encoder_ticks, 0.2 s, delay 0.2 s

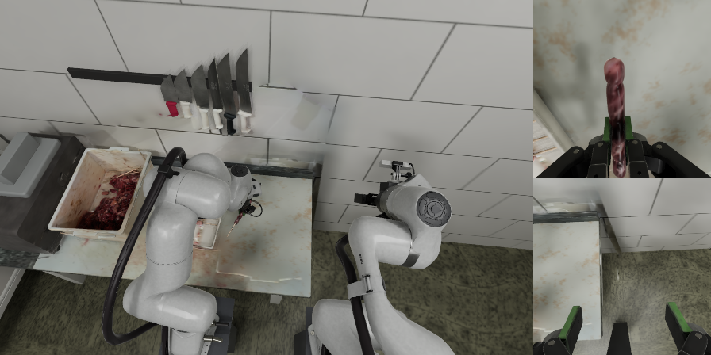R joints -3 -64 -7 -160 -3 127 -4, 353 -313 557, 51 0 -86, 0 -100 0, 91. L joints -8 33 -4 -132 8 162 5, 475 149 89, -6 1 -100, -38 -93 1, 16. Camera -92 -1 1356, 52 4 -85, 10 -100 2
2018,1325,1969,229,2010,3494,2001,91,1958,2425,2002,541,2144,3890,2103,16

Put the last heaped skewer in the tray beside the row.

2018,1325,1969,229,2010,3494,2001,91,1968,2379,2045,456,2060,3954,1966,0
